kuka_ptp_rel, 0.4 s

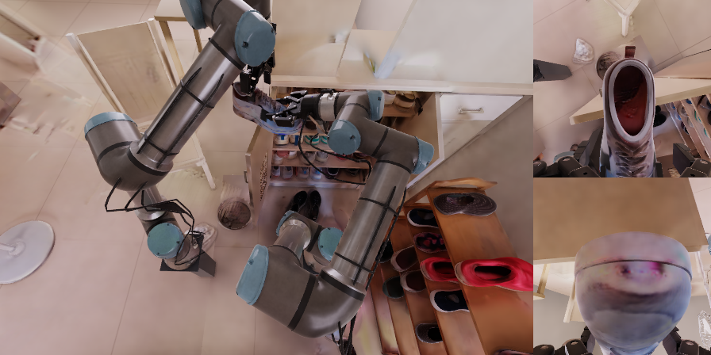R joints 62 -126 107 -66 -26 -96, 361 -71 311, 38 82 -44, -91 42 0, 70. L joints 36 -80 43 -54 -93 65, 382 -26 360, -3 -6 -100, 87 -50 0, 88. Camera -199 -47 860, 48 -1 -87, 2 -100 2

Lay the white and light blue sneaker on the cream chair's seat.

R: GRIP(30.2)
L: PTP_REL {A1 -0.15, A2 -1.35, A3 4.31, A4 -2.97, A5 0.00, A6 -0.17}
L: GRIP(87.5)
